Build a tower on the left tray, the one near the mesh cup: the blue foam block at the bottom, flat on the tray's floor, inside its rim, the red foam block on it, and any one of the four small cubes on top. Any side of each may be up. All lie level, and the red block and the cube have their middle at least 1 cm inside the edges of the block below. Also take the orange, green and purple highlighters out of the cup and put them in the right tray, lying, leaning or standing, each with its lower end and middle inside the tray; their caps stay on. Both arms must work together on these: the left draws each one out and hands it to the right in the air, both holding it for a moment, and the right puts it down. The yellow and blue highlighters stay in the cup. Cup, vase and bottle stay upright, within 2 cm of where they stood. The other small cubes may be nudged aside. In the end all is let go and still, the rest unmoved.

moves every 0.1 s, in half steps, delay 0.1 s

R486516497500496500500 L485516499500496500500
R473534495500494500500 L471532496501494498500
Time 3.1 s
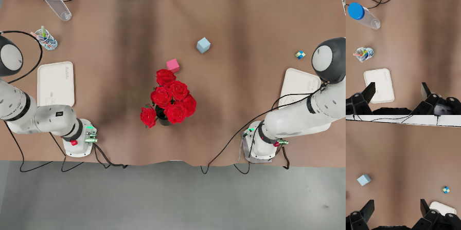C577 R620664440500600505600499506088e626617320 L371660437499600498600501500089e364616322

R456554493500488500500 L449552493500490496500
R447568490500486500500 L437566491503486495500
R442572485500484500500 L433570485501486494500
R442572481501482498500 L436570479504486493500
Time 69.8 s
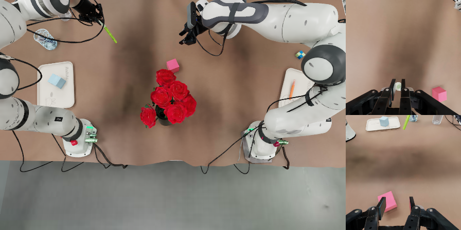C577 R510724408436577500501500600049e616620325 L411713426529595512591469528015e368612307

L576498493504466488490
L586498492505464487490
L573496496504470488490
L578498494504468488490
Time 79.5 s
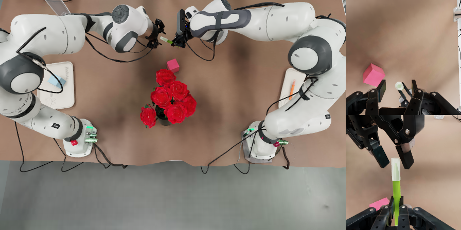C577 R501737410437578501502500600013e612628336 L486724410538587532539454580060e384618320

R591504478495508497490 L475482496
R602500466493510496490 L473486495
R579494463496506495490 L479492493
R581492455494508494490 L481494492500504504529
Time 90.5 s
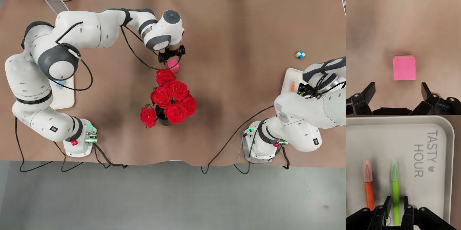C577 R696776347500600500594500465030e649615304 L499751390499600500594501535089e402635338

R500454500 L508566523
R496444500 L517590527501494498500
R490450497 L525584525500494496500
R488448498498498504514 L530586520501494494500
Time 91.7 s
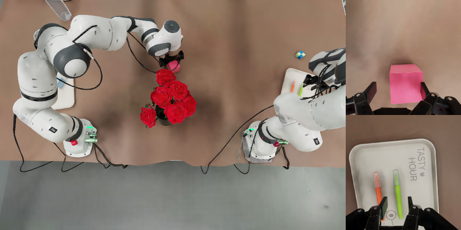C577 R698761356503600501589497455044e636612301 L499767393500600501593500536075e407643342

R488502595498528508500 L507542504498494499460
R489506594497526510500 L502548501497494501460
R490508590497526510500 L496552500496494503460
R491510588497526510500 L496558498496496503460
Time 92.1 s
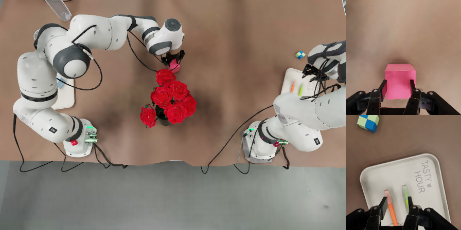C577 R698760368504600501582497444044e640613304 L500764394500600502593500537037e407642342

R491510586498524508500 L501564498496496500463
R490508583498524508500 L504546500496496498470
R489508580498522508500 L508524502497496496475
R487506570495520509500 L502496501497494496480
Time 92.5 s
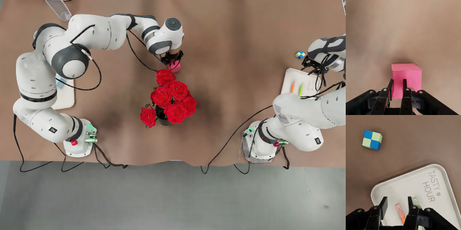C577 R698760380503600502575499434044e646615308 L499763393498600501593502537017e406641341

R489508562495518509500 L496470500496494495484
R491508552495514509500 L487456495496494495489
R492508548496514507500 L460456490495490497500
R491508547494514506500 L435456481495488497500
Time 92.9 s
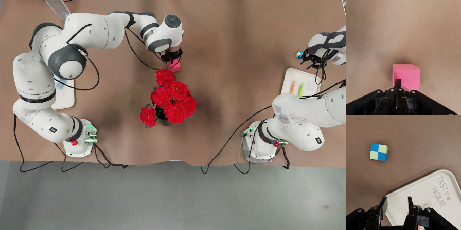C577 R698760388502600502569500428044e650617311 L498758395499600503593500538000e404638339

R493506539494512506500 L433464478495490497500
R492506536494510506500 L420474475495488497500
R494506533494510506500 L415484473496488495500
R494508533494510506500 L409492472497488494500
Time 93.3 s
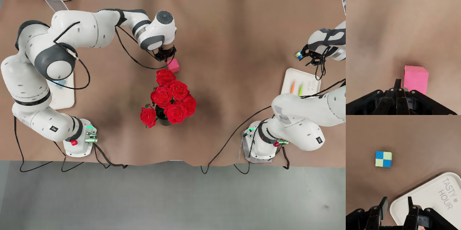C577 R698760393502600502565500424044e652618313 L486753393496600501590503543000e398631335

R491508525494508506500 L432496475498490492500
R491508525494506506500 L431494477498490492500
R491508525495506504500 L429492476498490492500
R493506526494508503500 L421492474498490492500
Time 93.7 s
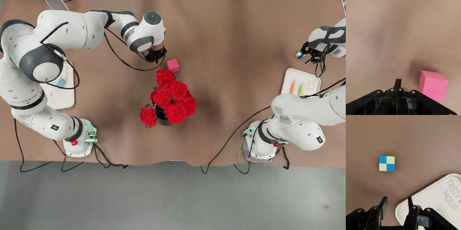C577 R698760397502600503562501421044e654620314 L473753391496600500588504548000e392625331

R492506523494506503500 L436492479500492491500
R491512520493506505500 L432490479500492491500
R494516520494504506500 L430490478502490492500
R495522518494504506500 L421490478502490492500
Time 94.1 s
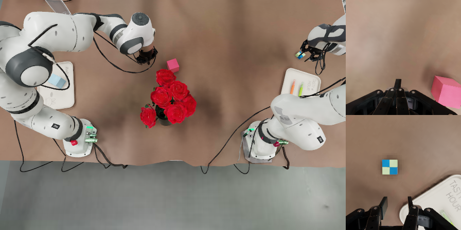C577 R698760400502600502559501419044e655621316 L461752389496600499585504552000e387621325

R495520513495504504500 L437490482502492492500
R495524513495502504500 L434490483502492492500
R496524512495502504500 L432488484502490492500
R495526513495502504500 L422488485502490492500
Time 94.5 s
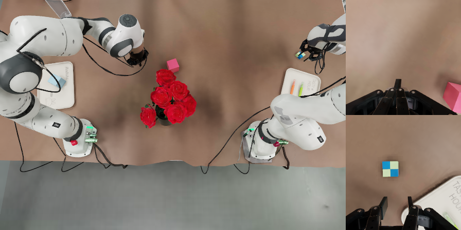C577 R698762401501600502558501419044e657622317 L449752386496600498583504556000e382617318

R496524512 L436490488504492493500
R496524512 L432488491504490493500
R496526512 L430488490505490491500
R496526512 L422488488505490491500
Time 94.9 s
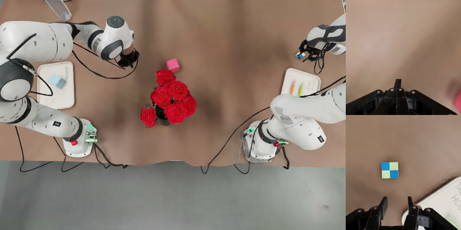C577 R699765402501600501557500418044e659623319 L437751383497600498580504560000e378614311

R496522512 L436490493506492494500
R496522512 L431488493506492494500
R498522512 L431488493506492494500
R497524514 L422488493506490494500
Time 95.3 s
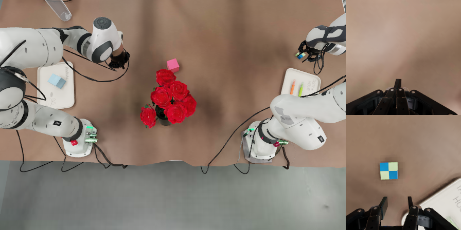C577 R699767402500600500557500418044e660624320 L425751381497600497577504564000e374612304

R497522514 L437488496506492494500
R495520513 L432488495506492494500
R496520512 L429488496507490495500
R498520512 L420488496507490495500
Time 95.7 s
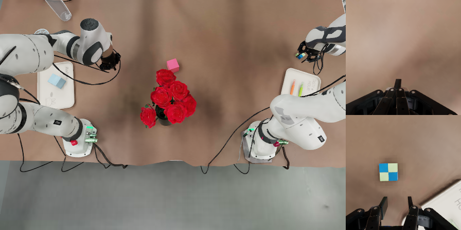C577 R699769402500600500557500418044e661625321 L413750379498600497574504568000e371611297

R496518512 L435488499507492495500
R496518512 L433488498507492495500
R496516512 L428486498507492495500
R496516512 L420486498507490495500
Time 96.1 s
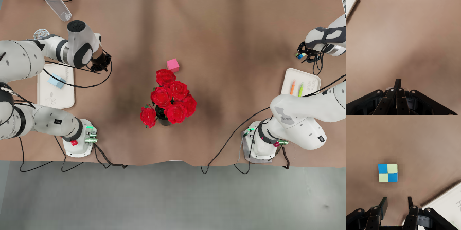C577 R700770402500600500557500418044e662626321 L401749377498600497570503571000e368611290

R496516512 L435488499506492497500
R496514512 L430486499506490497500
R494514511 L427486497506490497500
R494514511 L416486496505490498500
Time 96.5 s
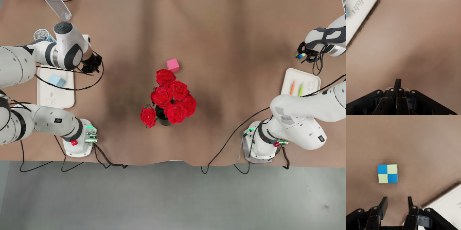C577 R700770402500600500557500418044e662627322 L390749375499600498566502575000e366612284

R494514511 L428486498505492498500
R495512509 L424484498504492500500
R496508507 L418484497504492500500
R498506508 L407484496504492502500
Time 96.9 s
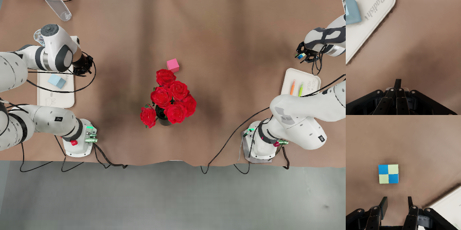C577 R699771403500600500557500418044e663627323 L379749374501600498562501579000e365612279

R499506506 L420484496504494502500
R497504505 L416484496503494504500
R498504504 L412482494503494504500
L401482495503492504500
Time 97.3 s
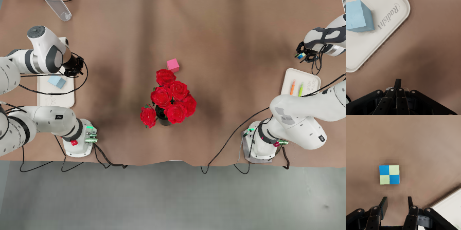C577 R699772404500600500557500418044e663628323 L367748372501600499558500581000e365613275

L416482496503494504500
L414484495503492504500
L410484495503492504500
L399484494503492504500
